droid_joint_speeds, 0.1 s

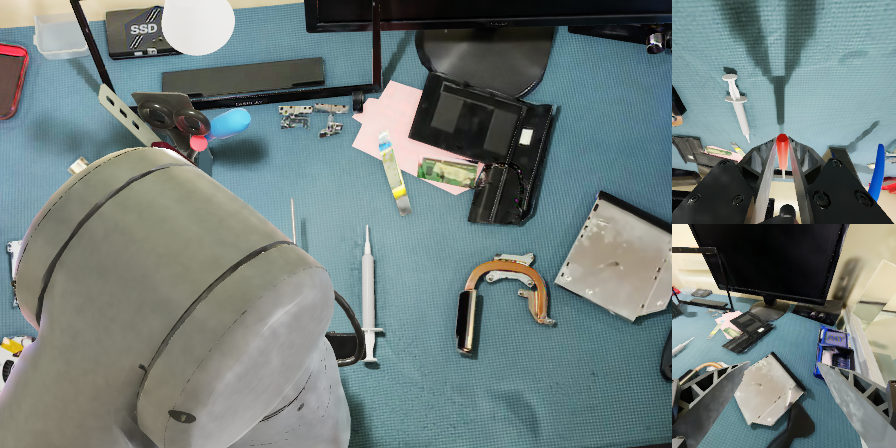R joints -15 22 -21 -111 71 0 19, 350 -400 155, 74 32 -59, 38 -93 -2, 78. L joints 141 115 -122 -133 -46 41 3, 271 36 83, 47 -2 -88, -10 99 -7, 13. Camera 152 -7 958, 25 1 -97, 2 -100 0

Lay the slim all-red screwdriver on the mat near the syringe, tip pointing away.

[0.00, 0.00, 0.00, 0.00, 0.00, 0.00, 0.00, 0.00, 0.79, -0.01, 0.41, 0.31, 0.65, 0.37, -0.22, 1.00]
